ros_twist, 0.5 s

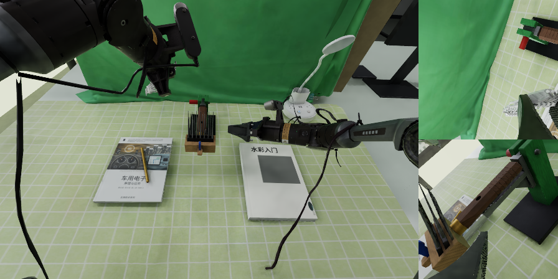R 438 -66 109, 43 85 -31, 67 -52 -52, 99. L 412 131 307, 71 -11 -69, -69 -30 -66, 22. Camera 13 38 515, 67 -2 -74, 1 -100 4

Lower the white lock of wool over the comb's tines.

right_twist: {linear: {x: 0.000, y: 0.000, z: 0.000}, angular: {x: 0.00, y: 0.00, z: 0.00}}
right_gripper: {position: 0.100}
left_twist: {linear: {x: -0.026, y: -0.027, z: -0.023}, angular: {x: 0.55, y: -0.08, z: -0.45}}
left_gripper: {position: 0.000}
